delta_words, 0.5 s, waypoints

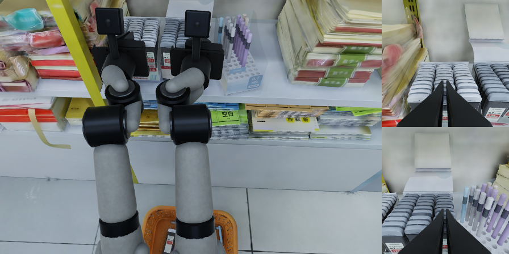R 21 358 472, 12 6 99, 99 0 -12, 3. L -131 358 477, 6 7 100, 100 0 -6, 4. Base. Camera 1078, 0 83 56, 100 0 0

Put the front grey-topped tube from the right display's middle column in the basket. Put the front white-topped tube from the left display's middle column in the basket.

R right 1 down 2 near 18 tipnear 1 open 15 L left 2 down 2 near 16 tipnear 1 open 15 B500500500
